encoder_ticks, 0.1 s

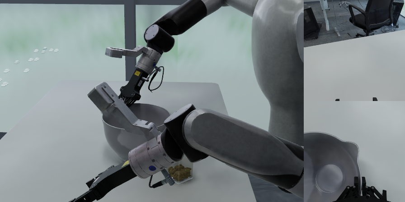R joints -72 116 51 -109 96 29 -8, 469 -196 130, 47 35 -81, 60 -80 0, 6. L joints 5 25 -20 -115 -6 57 -37, 464 348 148, 79 -20 -59, -24 -97 0, 69. Camera 288 1036 568, 7 -95 -32, -100 -7 0
1228,3372,2629,810,3140,2380,1959,6,2107,2332,1821,742,1979,2694,1627,69

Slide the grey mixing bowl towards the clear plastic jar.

1221,3390,2634,812,3157,2379,1946,42,2107,2332,1821,742,1979,2694,1627,69
